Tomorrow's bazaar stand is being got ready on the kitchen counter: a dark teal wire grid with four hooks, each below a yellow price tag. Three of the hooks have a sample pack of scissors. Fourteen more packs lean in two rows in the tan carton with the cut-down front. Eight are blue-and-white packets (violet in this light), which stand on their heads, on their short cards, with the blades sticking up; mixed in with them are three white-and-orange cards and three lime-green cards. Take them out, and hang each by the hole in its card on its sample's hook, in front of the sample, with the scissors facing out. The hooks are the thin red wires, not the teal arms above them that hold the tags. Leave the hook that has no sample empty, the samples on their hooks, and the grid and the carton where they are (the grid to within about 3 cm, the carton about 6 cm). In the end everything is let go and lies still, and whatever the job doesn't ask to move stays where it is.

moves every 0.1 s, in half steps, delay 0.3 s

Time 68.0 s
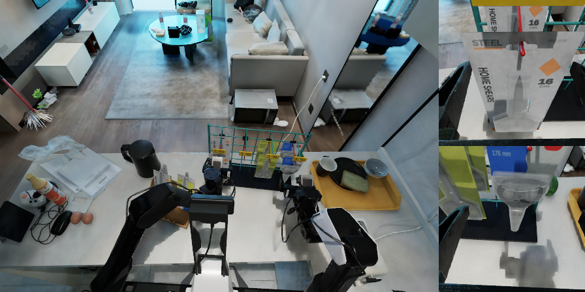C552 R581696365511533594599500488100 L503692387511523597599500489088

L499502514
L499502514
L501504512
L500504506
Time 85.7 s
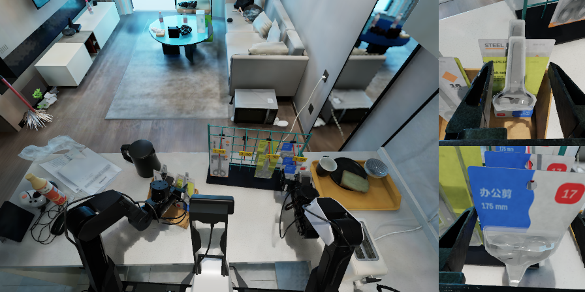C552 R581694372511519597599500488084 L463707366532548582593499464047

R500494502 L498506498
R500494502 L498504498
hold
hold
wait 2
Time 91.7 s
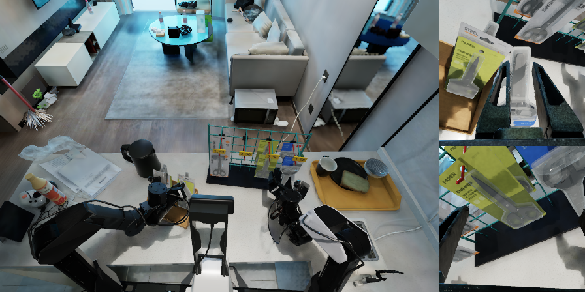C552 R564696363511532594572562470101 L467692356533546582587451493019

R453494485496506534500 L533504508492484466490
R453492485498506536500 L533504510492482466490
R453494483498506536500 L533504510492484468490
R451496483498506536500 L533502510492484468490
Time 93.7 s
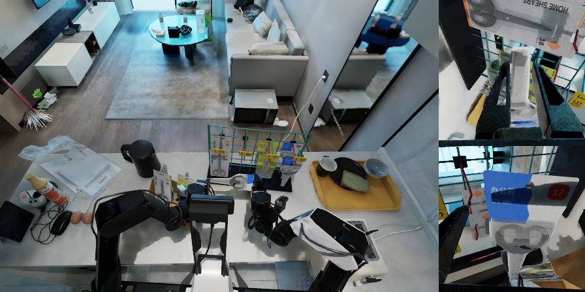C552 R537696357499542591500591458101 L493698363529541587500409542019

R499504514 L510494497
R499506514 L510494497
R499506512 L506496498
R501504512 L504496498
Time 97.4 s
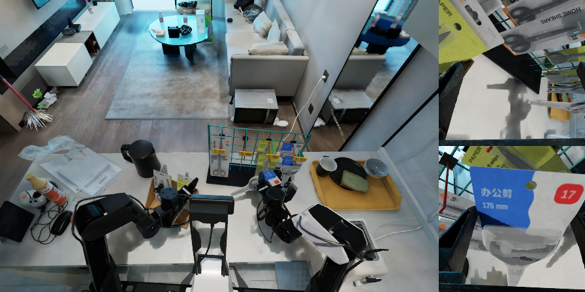C552 R553695363509534594567568469084 L471703361533540586564424511100

R534492502504494470490 L448522507508512532500
R536492504504494470490 L448522506508512532500
R536492504504492470490 L446524506508512532500
R536494504504494470490 L446524506510512531500
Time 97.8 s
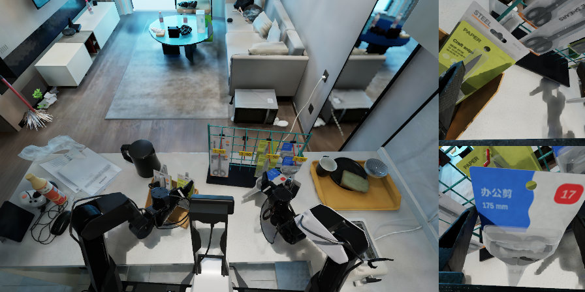C552 R559694364511530595583550474084 L463706363534541585580441496100

R538494501504494470490 L446524506510512531500
R536494502504494470490 L446528506508512532500
R538496503504494470490 L444528506506512532500
R536496504502494470490 L444528506506512532500
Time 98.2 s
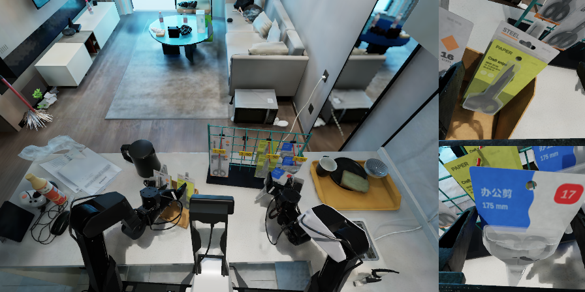C552 R565693365511525596594530481084 L455708364534540585590461482100

R542496503502496472490 L446526506508512532500
R542494505502494476490 L446528506506510532500
R543496509503498484490 L453526509504508526500
R537498510501502492490 L461518513505506518500
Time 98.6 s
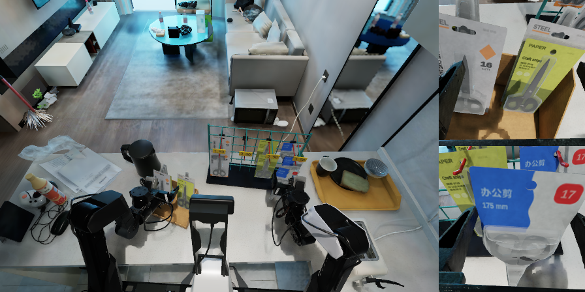C552 R572692366511521597599508487084 L446712366535541585594484469100

R522500506 L473514510503502510500
R515500511 L479514511498500506500
R511502513 L485512513
R511502513 L485512513498500504500
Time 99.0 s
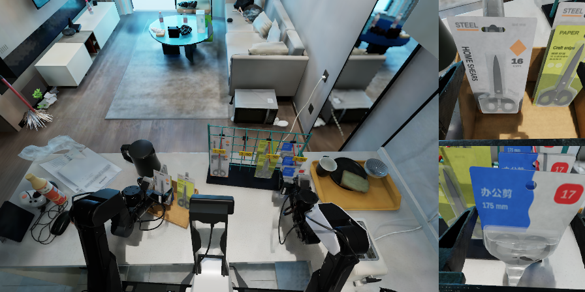C552 R579692367512519597599500488084 L439715368533542585593498464100

R507502508 L488510507
R505500508 L490510507
R503502510 L491508509
R503502510 L490510507
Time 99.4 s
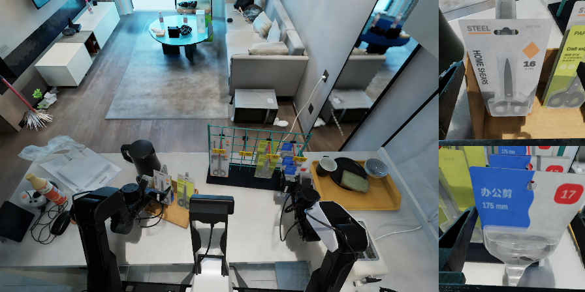C552 R580692369512519597599500488084 L437716371533542584593501463100

R503502510 L490510507
R503502510 L490510507
R502500506 L492508505
L494508500
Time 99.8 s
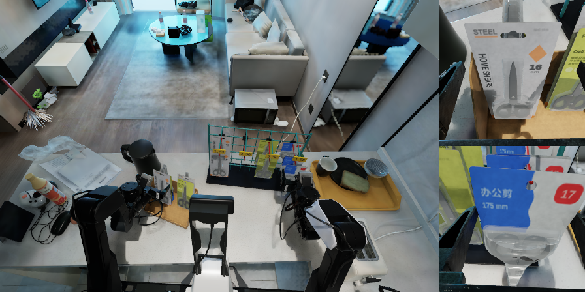C552 R581693371512519597599500488084 L436716373533542584593501463100

L496508498
L496508496
L496508496
L496506496
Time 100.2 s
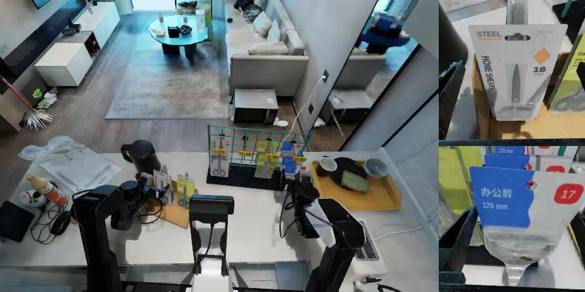C552 R581693372512519597599500488084 L435716374533542584593501463100

L498506498
L498504498
hold
hold
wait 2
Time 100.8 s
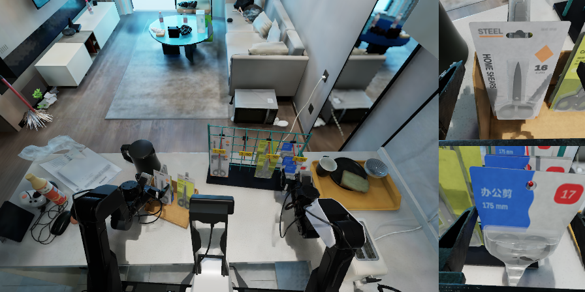C552 R581693372512519597599500488084 L435717373533543584593501463100

hold
R500502502 L502500502
R502504506 L504502504
R503506510 L504502506
R503510512 L504504506
R503512512 L507502508
R503512514 L507504508
R503510514 L507502510
R501510514 L505502508
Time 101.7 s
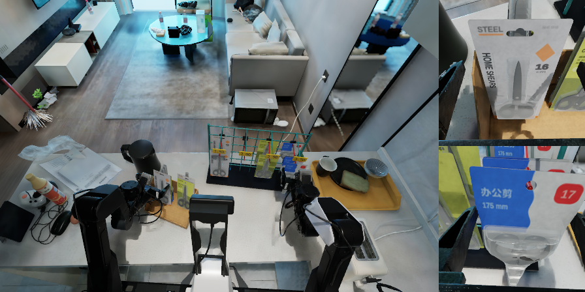C552 R582694374512519597599500488084 L435718374533543584593501463100

R501508514 L505502508500500498500
R501506516 L505504508
R503504516 L505504508
R503506516 L507504508
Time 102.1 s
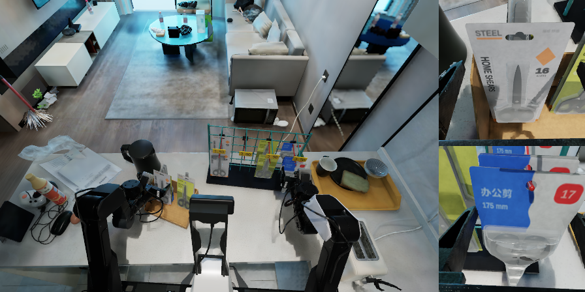C552 R582696376512519597599500488084 L436718375533543584593500463100

R501504516 L507502508
R501504516 L507504508
R501504516 L505504510
R501506516 L505504508
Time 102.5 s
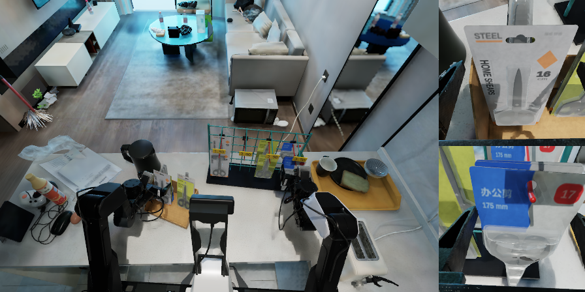C552 R582695380512519598599500488084 L437719377533543584593500463100

R501508512 L505502508
R503510512 L504502506
R502508506 L504500504
R500508502 L504500502
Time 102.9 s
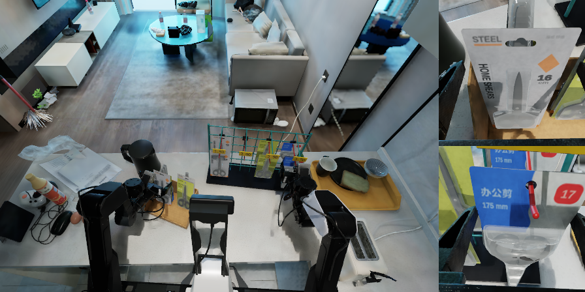C552 R582696382512518598599500488084 L437720378533543584593500463100

R500506500 L504500502
R500506500
R500506500
R500506500
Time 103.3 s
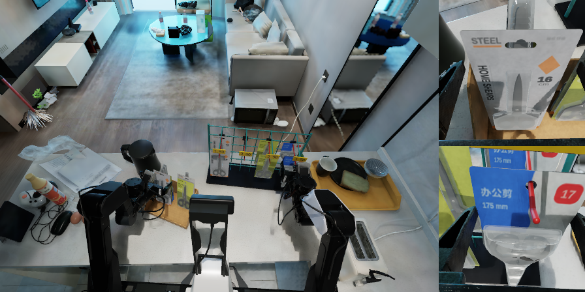C552 R583696383512518598599500488083 L437720378533543584593500463100

R500504500
hold
hold
hold
R500500500500500500518 L500500500500500498460
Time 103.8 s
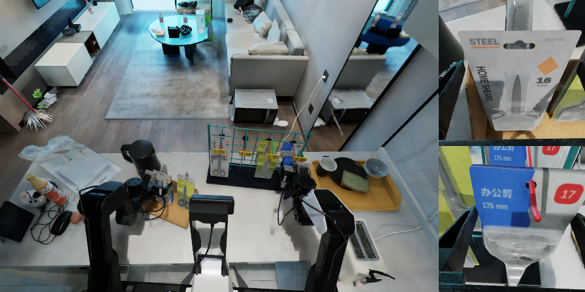C552 R583697383512519598599500488083 L437720378533543584593500463100

R500500500500500500518 L500500500500500498460
R500500500500500500515 L498500500500500500460
L498500500500500500460
L500498500500500500460
hold
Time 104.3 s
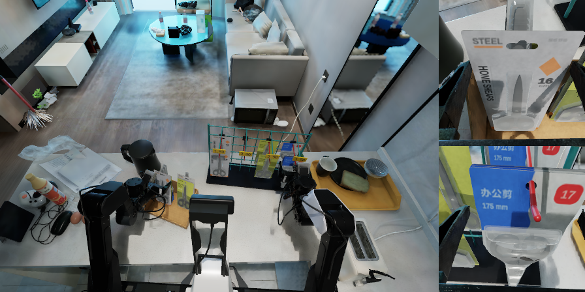C552 R583697383512519598599500488100 L437720378533543584593499463087

hold
R498500494 L493476486
R495498486 L486452471
R497496484 L484428465
R497496482 L486420465
R497496482 L489424463
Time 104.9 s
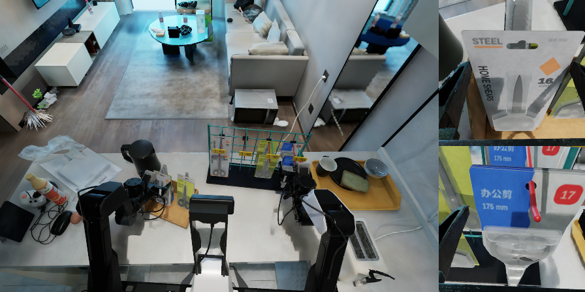C552 R583697382512519597599500488100 L437718375534545583593499463087

R497498488 L494450476
R497496490 L513452481506498500490
R497496488 L528450476506496500490
R497496484 L544432471508498497490
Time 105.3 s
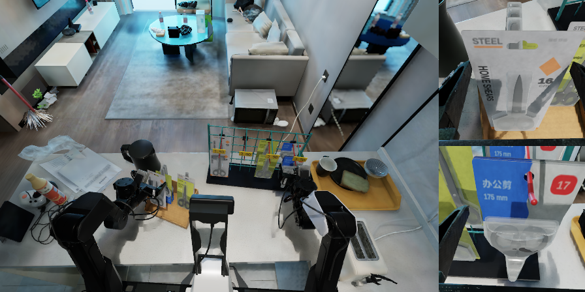C552 R583696380512519597599500488100 L435704369533543584593499463087

R497498488 L531448480508500497490
R497498488 L543462487508500497490
R497498488 L555470488506494498490
R497496486 L579468483508498495490
